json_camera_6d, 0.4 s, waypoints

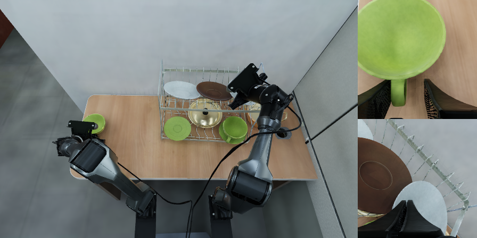R 223 -115 803, -21 -26 94, 72 -70 -3, 3. L -400 87 989, 4 -4 100, 100 7 -3, 39. Camera 936, 1 -51 -86
{"right": {"position": [0.223, -0.115, 0.803], "rotation": [-0.663, -0.669, -0.336, 0.717, -0.696, -0.030], "gripper": 0.003}, "left": {"position": [-0.400, 0.087, 0.989], "rotation": [0.073, -0.996, -0.047, 0.997, 0.075, -0.034], "gripper": 0.039}}

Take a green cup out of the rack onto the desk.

{"right": {"position": [0.223, -0.115, 0.803], "rotation": [-0.667, -0.664, -0.338, 0.714, -0.699, -0.035], "gripper": 0.000}, "left": {"position": [-0.400, 0.087, 0.989], "rotation": [0.073, -0.996, -0.042, 0.996, 0.075, -0.041], "gripper": 0.040}}
